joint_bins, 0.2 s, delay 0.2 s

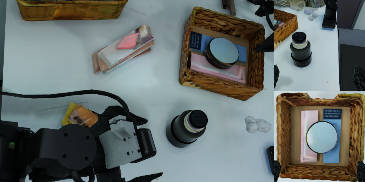R joints 19 83 71 -65 -18 -55, 258 -254 166, 9 36 -93, 97 -25 0, 93. L joints -94 70 23 30 -13 -4, 9 31 167, 15 -94 -29, -99 -16 0, 92. Camera -123 198 733, 37 -25 -89, -10 -97 23

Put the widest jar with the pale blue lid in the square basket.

128 128 128 128 128 128 254 128 128 128 129 128 128 253
